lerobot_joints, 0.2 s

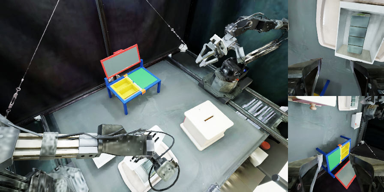R joints -21 -63 53 9 53 -110, 55 -259 259, 15 72 -68, -2 69 72, 54. L joints -22 -2 32 24 52 45, -62 125 126, 24 -29 -93, -11 94 -33, 51. Camera -246 265 681, 53 -38 -76, -59 -81 0
{"right_j1.pos": -21.4, "right_j2.pos": -62.8, "right_j3.pos": 52.7, "right_j4.pos": 9.1, "right_j5.pos": 52.7, "right_j6.pos": -109.9, "right_grip.pos": 85, "left_j1.pos": -22.1, "left_j2.pos": -2.4, "left_j3.pos": 32.1, "left_j4.pos": 24.4, "left_j5.pos": 51.7, "left_j6.pos": 45.1, "left_grip.pos": 81}

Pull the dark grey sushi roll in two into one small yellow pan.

{"right_j1.pos": -21.3, "right_j2.pos": -61.1, "right_j3.pos": 52.7, "right_j4.pos": 9.4, "right_j5.pos": 52.4, "right_j6.pos": -109.8, "right_grip.pos": 86, "left_j1.pos": -23.8, "left_j2.pos": 2.5, "left_j3.pos": 26.8, "left_j4.pos": 17.1, "left_j5.pos": 57.6, "left_j6.pos": 49.6, "left_grip.pos": 82}
